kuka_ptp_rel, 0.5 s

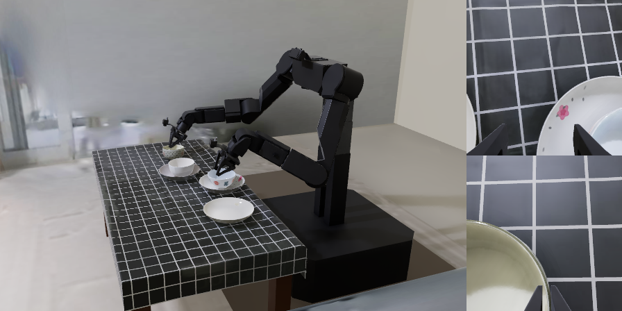R joints -26 39 4 -55 -38 18 50, 528 -506 55, 59 3 -81, -1 -100 -5, 5. L joints 22 -10 -32 102 18 31 -77, 469 80 130, 56 -21 -80, -14 -98 16, 42. Camera 996 1682 808, -33 -88 -34, -94 35 0

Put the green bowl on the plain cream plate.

R: PTP_REL {A1 0.00, A2 0.71, A3 -1.01, A4 -2.90, A5 -0.84, A6 -0.63, A7 3.01}
R: GRIP(0.0)
L: GRIP(43.5)
